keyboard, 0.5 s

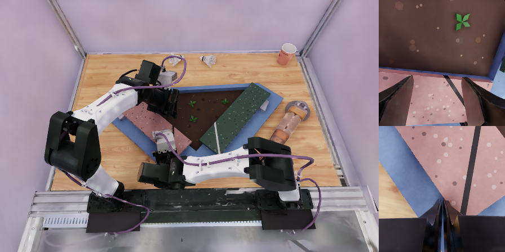R -83 778 278, -19 58 79, 97 1 23, 0. L -79 724 442, 45 84 32, 85 -28 -45, 62. Camera 838, 0 89 46, 100 0 0

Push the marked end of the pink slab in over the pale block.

R> w1 L> x1
